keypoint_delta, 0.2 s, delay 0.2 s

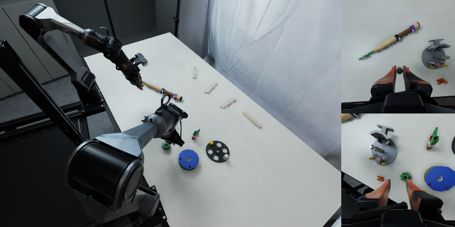R -17 590 343, -6 95 30, 78 23 -58, 36. L -145 561 610, 32 94 16, 47 -1 -88, 13. Camera 688, 1 79 61, 100 -1 0

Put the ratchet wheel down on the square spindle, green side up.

R494523504510514470523498488 L498503501493501514505500490
